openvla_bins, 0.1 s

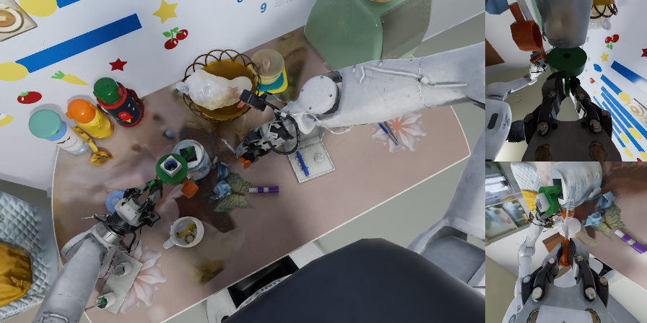R -7 -18 739, -75 43 49, 60 15 78, 11. L -229 62 771, 68 -72 12, -73 -66 17, 9. Camera 914, 0 -26 -97

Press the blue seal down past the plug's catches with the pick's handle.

128 128 128 126 129 129 0 128 128 128 128 128 128 0
